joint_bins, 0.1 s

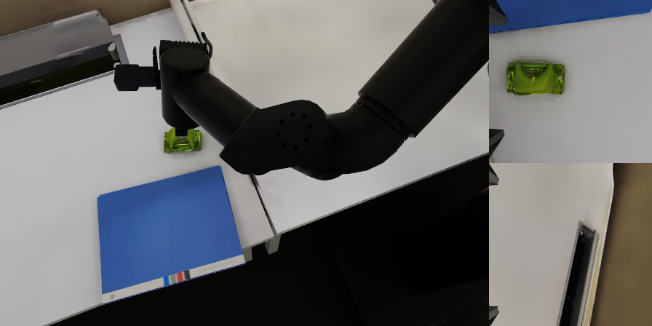R joints 53 -10 -25 -134 -8 24 30, 263 -338 154, 79 21 -58, 29 -96 3, 107. L joints 34 56 31 -85 131 35 68, 249 636 123, 7 18 -98, 96 -30 1, 96. Camera -236 635 853, 40 -12 -91, -35 -93 -3

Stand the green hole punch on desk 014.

128 128 128 128 128 128 128 255 109 129 104 149 118 129 111 226
